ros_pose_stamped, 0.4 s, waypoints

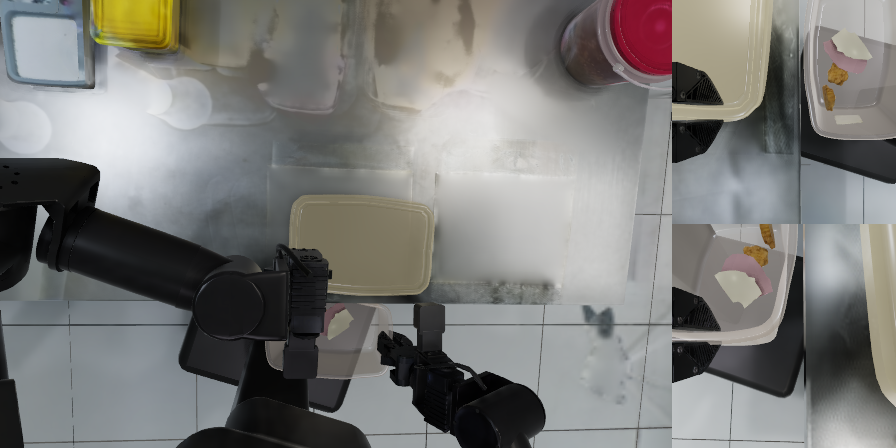R 34 -178 -66, -4 17 -98, 31 -94 -17, 8. L 142 62 49, -2 7 -100, -29 95 8, 13. Camera 281 103 865, -6 -11 -99, 34 -94 8
right_pose: {position: {x: 0.0339, y: -0.1779, z: -0.0661}, orientation: {x: -0.984, y: -0.156, z: 0.007, w: 0.086}}
right_gripper: {position: 0.0083}
left_pose: {position: {x: 0.1423, y: 0.0619, z: 0.0487}, orientation: {x: 0.145, y: -0.989, z: -0.038, w: 0.004}}
left_gripper: {position: 0.0132}

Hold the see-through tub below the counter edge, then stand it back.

right_pose: {position: {x: 0.0144, y: -0.1839, z: -0.0076}, orientation: {x: -0.983, y: -0.156, z: 0.011, w: 0.093}}
right_gripper: {position: 0.0000}
left_pose: {position: {x: 0.2386, y: 0.1332, z: 0.0829}, orientation: {x: 0.156, y: -0.987, z: -0.043, w: -0.003}}
left_gripper: {position: 0.0000}
